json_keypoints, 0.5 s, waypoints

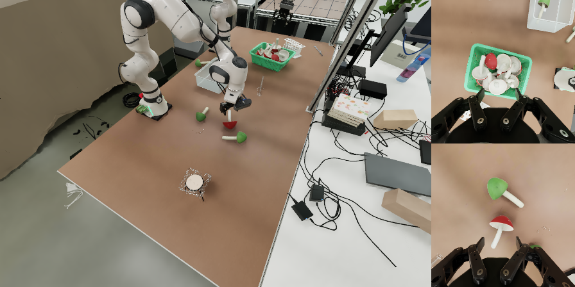R 537 -423 137, -12 10 -99, -62 -79 -1, 81. L 514 510 303, -9 -10 -99, -99 -5 10, 80. Camera 851 -1144 874, -31 51 -80, 87 48 -2
{"right": {"points": [551.0, -435.1, 255.2, 567.8, -383.3, 137.0, 505.7, -462.7, 136.4]}, "left": {"points": [525.0, 521.6, 422.2, 463.9, 507.6, 308.3, 563.5, 512.1, 298.4]}}

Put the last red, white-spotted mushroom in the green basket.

{"right": {"points": [540.2, -420.4, 255.2, 560.7, -372.6, 136.0, 484.8, -437.9, 138.9]}, "left": {"points": [524.7, 521.5, 421.8, 463.5, 507.6, 307.9, 563.2, 512.2, 297.9]}}
